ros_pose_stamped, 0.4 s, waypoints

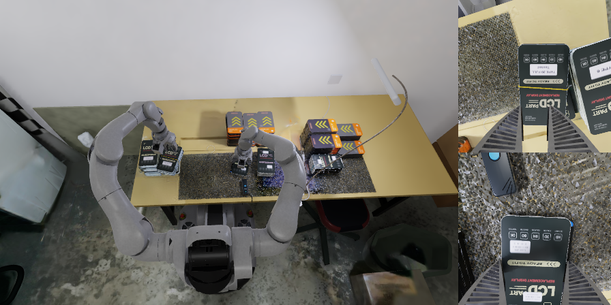R 588 -169 21, 14 1 -99, 21 98 4, 96. L 585 229 206, 15 -4 -99, 27 96 0, 39. Camera -170 -43 1379, 53 -3 -85, -5 -100 1
right_pose: {position: {x: 0.5880, y: -0.1695, z: 0.0214}, orientation: {x: 0.109, y: 0.992, z: 0.014, w: 0.069}}
right_gripper: {position: 0.0958}
left_pose: {position: {x: 0.5847, y: 0.2290, z: 0.2059}, orientation: {x: 0.133, y: 0.988, z: -0.012, w: 0.075}}
left_gripper: {position: 0.0389}

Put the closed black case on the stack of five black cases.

right_pose: {position: {x: 0.5815, y: -0.1677, z: 0.0230}, orientation: {x: 0.093, y: 0.993, z: 0.022, w: 0.069}}
right_gripper: {position: 0.0882}
left_pose: {position: {x: 0.5847, y: 0.2290, z: 0.2057}, orientation: {x: 0.133, y: 0.988, z: -0.012, w: 0.075}}
left_gripper: {position: 0.0393}
